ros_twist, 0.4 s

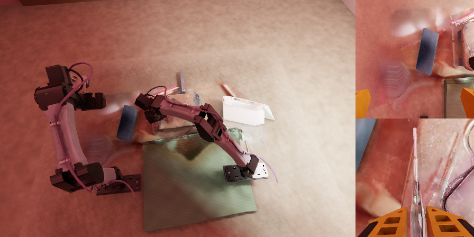R 331 121 27, 28 12 -95, 30 -95 -4, 15. L 280 359 301, 46 1 -89, 2 -100 0, 93. Camera -161 27 948, 46 -3 -89, -9 -100 -2

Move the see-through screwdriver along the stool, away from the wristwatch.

right_twist: {linear: {x: -0.002, y: 0.003, z: -0.020}, angular: {x: 0.01, y: 0.00, z: 0.00}}
right_gripper: {position: 0.000}
left_twist: {linear: {x: 0.000, y: 0.000, z: 0.000}, angular: {x: 0.00, y: 0.00, z: 0.00}}
left_gripper: {position: 0.093}
